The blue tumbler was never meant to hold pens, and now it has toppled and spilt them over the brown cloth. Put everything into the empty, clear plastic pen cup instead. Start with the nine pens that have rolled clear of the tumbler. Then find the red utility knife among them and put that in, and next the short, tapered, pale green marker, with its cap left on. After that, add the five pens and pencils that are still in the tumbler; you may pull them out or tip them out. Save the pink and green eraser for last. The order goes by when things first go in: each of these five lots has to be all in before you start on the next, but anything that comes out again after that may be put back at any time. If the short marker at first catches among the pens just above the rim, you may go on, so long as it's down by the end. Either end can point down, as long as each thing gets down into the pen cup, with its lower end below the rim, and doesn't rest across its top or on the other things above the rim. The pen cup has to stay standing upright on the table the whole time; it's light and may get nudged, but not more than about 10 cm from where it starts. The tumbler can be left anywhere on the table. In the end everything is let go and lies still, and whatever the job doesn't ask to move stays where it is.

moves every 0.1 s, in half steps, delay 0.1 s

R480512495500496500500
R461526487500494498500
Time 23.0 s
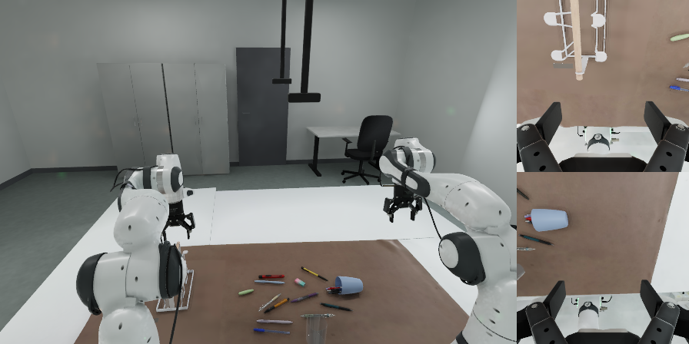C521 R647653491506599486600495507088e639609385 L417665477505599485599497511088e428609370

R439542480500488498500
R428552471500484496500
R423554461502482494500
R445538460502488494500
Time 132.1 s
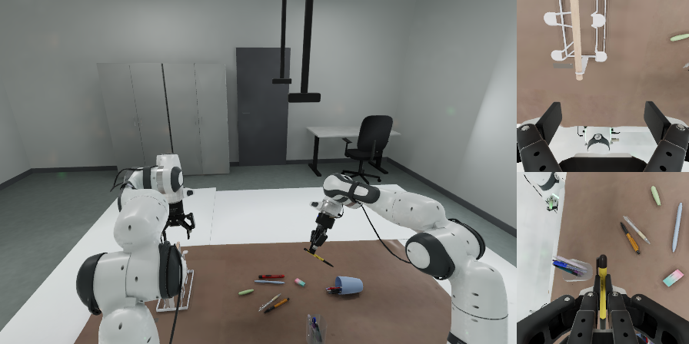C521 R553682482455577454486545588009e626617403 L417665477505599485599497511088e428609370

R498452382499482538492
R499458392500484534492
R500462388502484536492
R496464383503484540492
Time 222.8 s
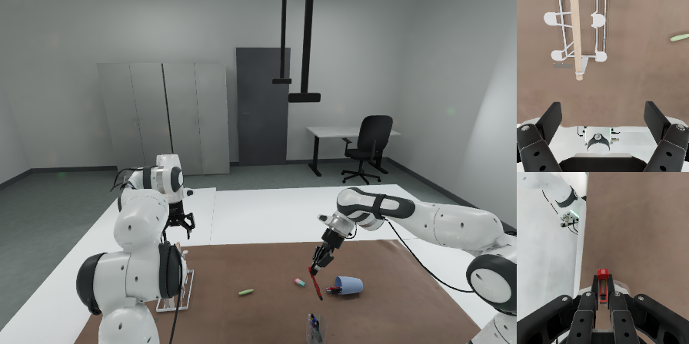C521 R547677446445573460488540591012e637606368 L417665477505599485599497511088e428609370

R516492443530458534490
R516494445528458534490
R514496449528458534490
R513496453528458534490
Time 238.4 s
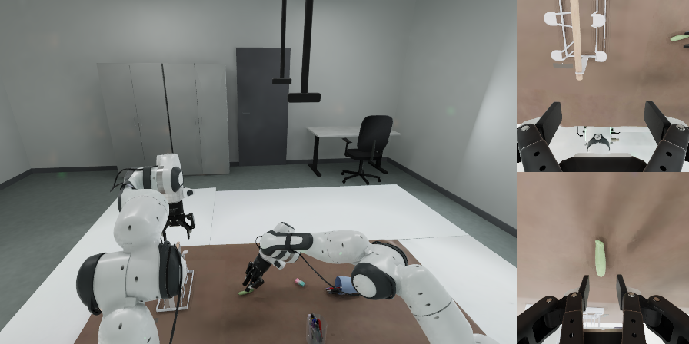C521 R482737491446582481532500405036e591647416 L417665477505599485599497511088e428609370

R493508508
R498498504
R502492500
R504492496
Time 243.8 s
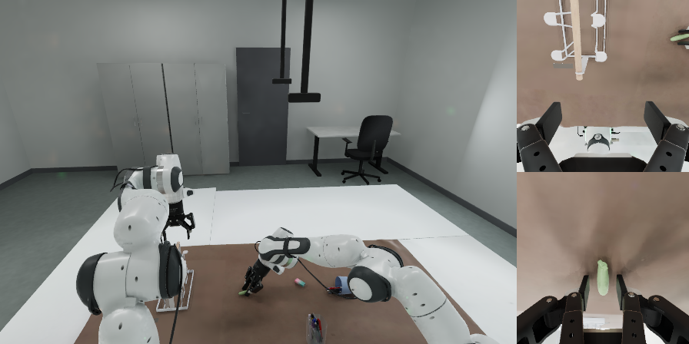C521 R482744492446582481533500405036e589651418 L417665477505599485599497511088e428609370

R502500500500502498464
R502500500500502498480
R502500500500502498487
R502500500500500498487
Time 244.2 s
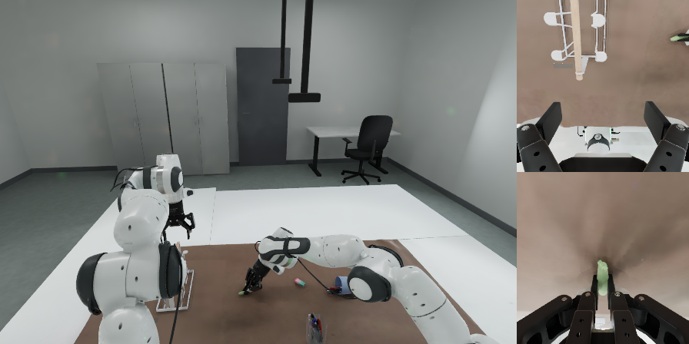C521 R482744492446582481532499405013e589651418 L417665477505599485599497511088e428609370

R502500500500500500487
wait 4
R502486498504496500490
R504470498506492500490
R508448495512480503490
R513432489520468505490
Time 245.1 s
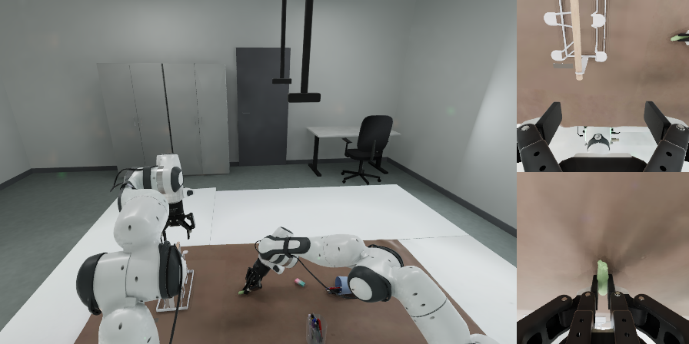C521 R481743492445582481533500405013e590650417 L417665477505599485599497511088e428609370

R521426483526456508490
R527430480527452510490
R536436474527450510490
R542444469528450508490
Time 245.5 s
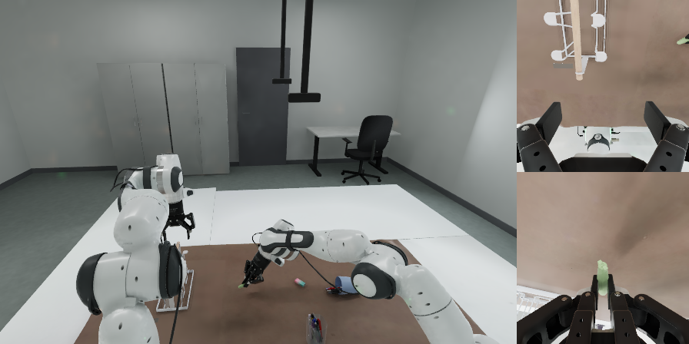C521 R482732492445581481549513414013e592646416 L417665477505599485599497511088e428609370

R549446461530450508490
R551448457530448508490
R555448452530448508490
R558448448530448508490
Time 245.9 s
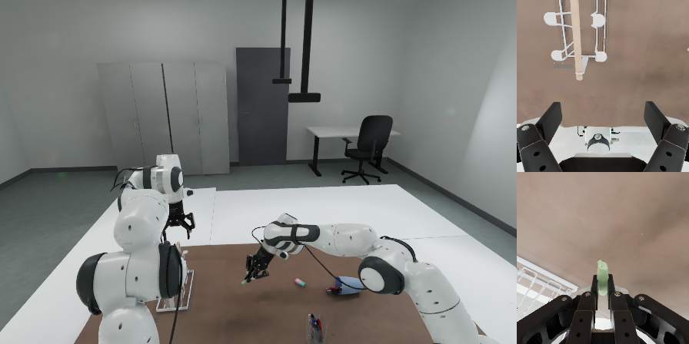C521 R485724489445581479566528430013e596640414 L417665477505599485599497511088e428609370

R562450446529450510490
R564452444529450510490
R568456443529450510490
R570458441529450510490
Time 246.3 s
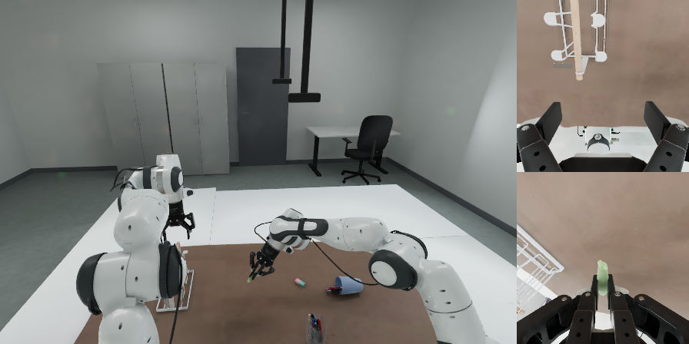C521 R491716485445580478578541453013e601632411 L417665477505599485599497511088e428609370

R572460439529450510490
R572460439529450510490
R573462437529450510490
R575464437529450510490
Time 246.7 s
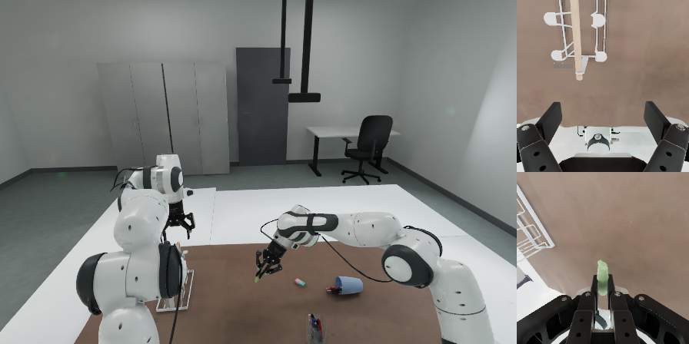C521 R498709479445580476583551479013e608625406 L417665477505599485599497511088e428609370

R575466435529450512490
R577468435531450512490
R577468435531452512490
R575470433529452514490
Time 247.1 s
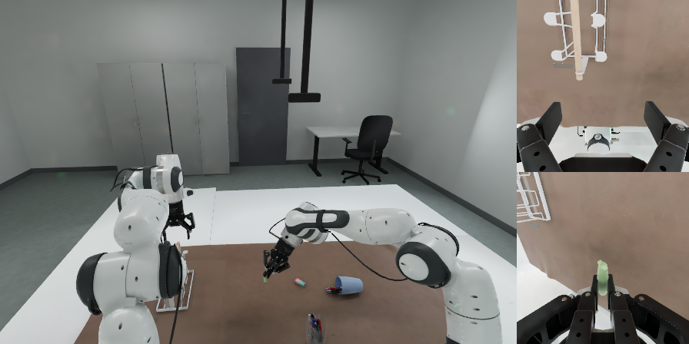C521 R506704473446580474582557507013e614619400 L417665477505599485599497511088e428609370

R575472433529452514490
R575472433527452516490
R573474433527454518490
R571474433527454518490
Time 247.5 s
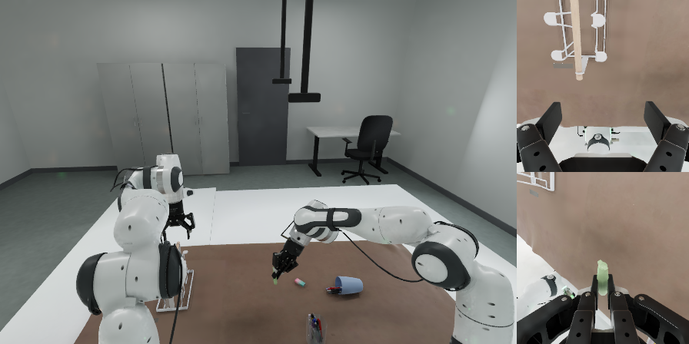C521 R515700466448581473573559534013e619613393 L417665477505599485599497511088e428609370

R569476433527454520490
R567478432527454520490
R565480434527454520490
R567482436527454520490
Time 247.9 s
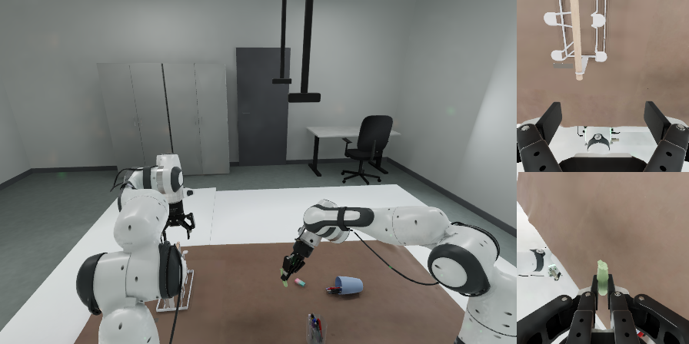C521 R523696460448580471557558558013e625610385 L417665477505599485599497511088e428609370

R564484438527456522490
R564486440527456522490
R564488442527456522490
R562490442527456522490
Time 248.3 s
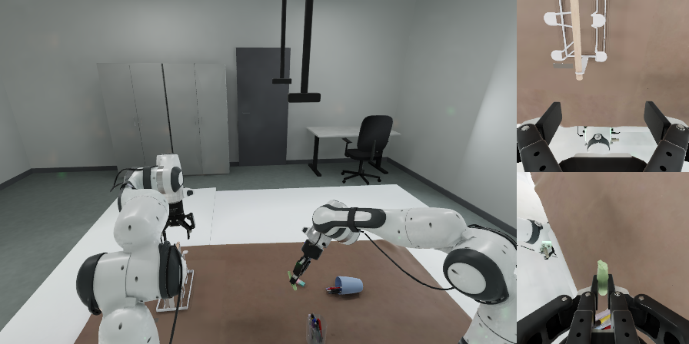C521 R531694453448580469536553577013e629607378 L417665477505599485599497511088e428609370

R560492442526456524490
R558494444526456524490
R556496446526456524490
R554496448526456524490
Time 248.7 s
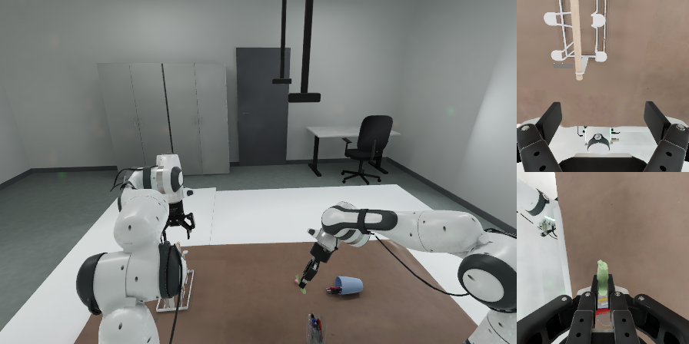C521 R539694447449580468512544589013e633606371 L417665477505599485599497511088e428609370

R550498449526456524490
R547500451526456526490
R543502453526456526490
R541502455526456526490
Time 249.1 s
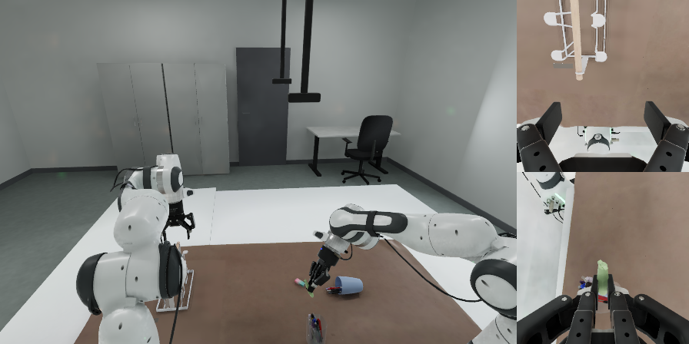C521 R545694443449579466487532594013e636606366 L417665477505599485599497511088e428609370

R535504456526456526490
R531506456526456526490
R527508458526456526490
R525510460526458526490
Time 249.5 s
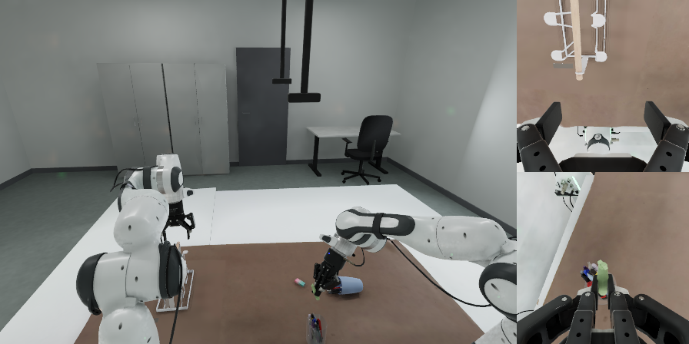C521 R550695440449579465463517591013e639605362 L417665477505599485599497511088e428609370

R518506467519470521490
R514506469517472519490
R512506473517472519490
R510508473517472519490
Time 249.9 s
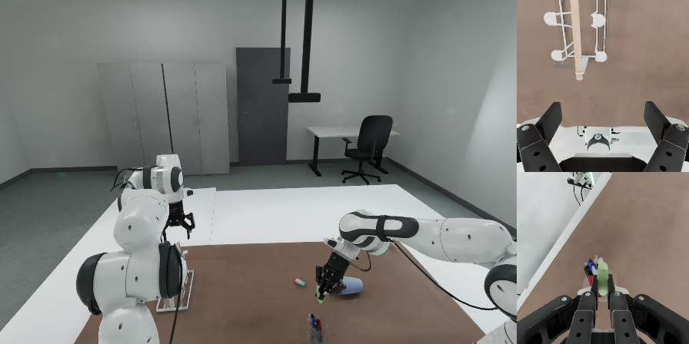C521 R553697437449578464447504585013e640606361 L417665477505599485599497511088e428609370

R510510475515476517490
R510512477513480517490
R508512478511484515490
R505508480507490513490
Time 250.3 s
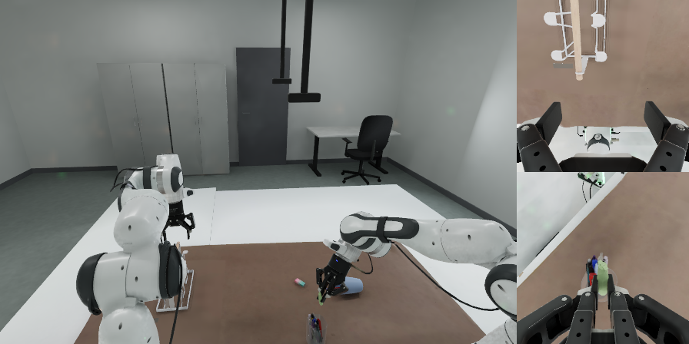C521 R554699436449578463437496577013e641606361 L417665477505599485599497511088e428609370

R501504482505496510490
R499500484503498508490
R499498486503500508490
R499498488503500508490
